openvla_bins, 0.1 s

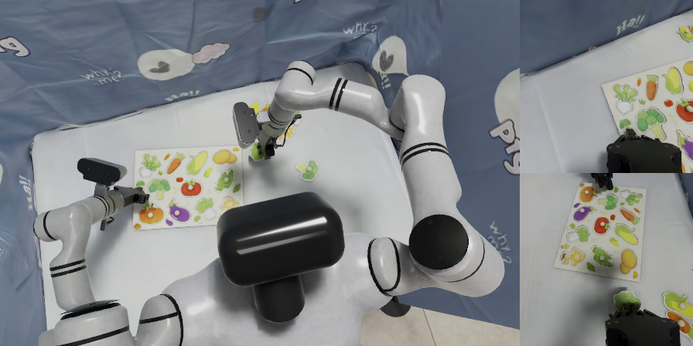R 5 -67 953, -20 32 93, -24 -93 27, 12. L -331 49 957, 11 -14 98, 96 27 -7, 0. Camera 950, 0 -27 -96

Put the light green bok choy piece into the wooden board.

121 136 126 128 132 143 0 128 128 128 128 128 128 11
